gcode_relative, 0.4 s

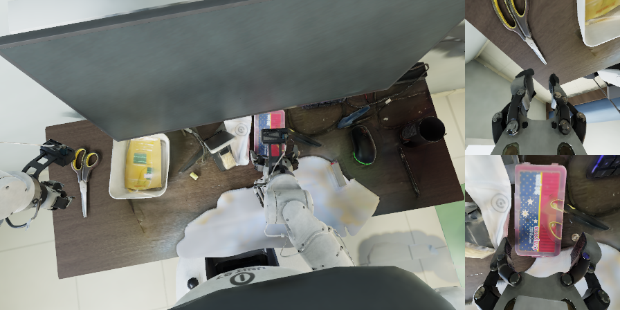R 375 -155 40, 69 -11 -72, -16 -99 0, 120. L 343 408 143, 0 0 -100, -57 -82 0, 27. Camera 218 -3 902, 19 -4 -98, -20 -98 0

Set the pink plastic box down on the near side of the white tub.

T1 G91 G1 X5.1 Y-3.7 Z-0.5 A-6.8 B-0.7 C0.1 S120.2
T2 G91 G1 X0.0 Y0.0 Z0.0 A0.0 B0.0 C0.0 S28.1
